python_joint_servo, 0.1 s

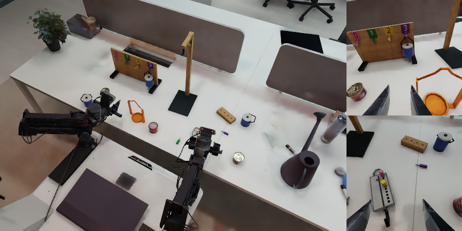R joints 9 33 16 -15 -1 -2, 254 -262 109, 81 15 -57, 19 -98 1, 72. L joints -53 11 5 -6 -55 -1, 222 246 160, 99 2 -17, 0 -99 -13, 27. Camera -399 -448 1189, 53 30 -80, 49 -87 0
right.servo_j([0.160, 0.574, 0.272, -0.264, -0.026, -0.037])
right.gripper.move(0.072)
left.servo_j([-0.930, 0.186, 0.083, -0.100, -0.957, -0.024])
left.gripper.move(0.027)

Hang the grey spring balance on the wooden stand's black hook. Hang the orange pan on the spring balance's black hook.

right.servo_j([0.195, 0.726, 0.385, -0.346, -0.007, -0.062])
left.servo_j([-1.149, 0.401, 0.092, 0.008, -1.132, -0.176])
left.gripper.move(0.026)
